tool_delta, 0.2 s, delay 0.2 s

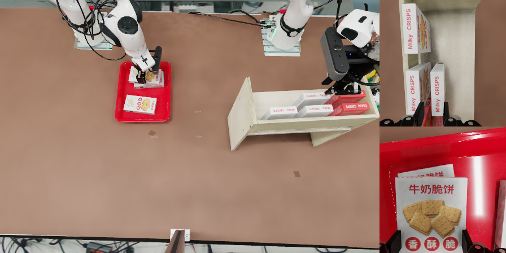R -214 985 600, 0 100 4, -11 4 -99, 75. L 399 576 315, -1 100 -3, -3 3 100, 29. Camera 1045, 0 95 32, 100 -1 0

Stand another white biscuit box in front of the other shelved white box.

R510507427495500498499 L500500500500500500500
